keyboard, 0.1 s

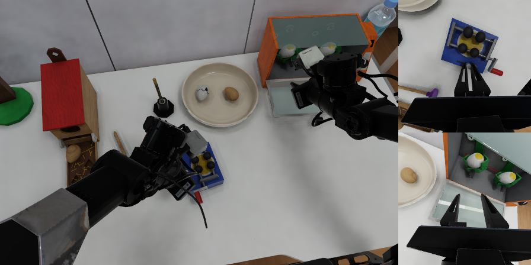R 261 573 436, -9 59 80, 89 -31 33, 48. L -32 621 210, 37 88 30, 64 0 -77, 11. Camera 673, 0 89 45, 100 0 0

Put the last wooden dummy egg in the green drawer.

R> a26 f4 k2 q3 j2 L> x9
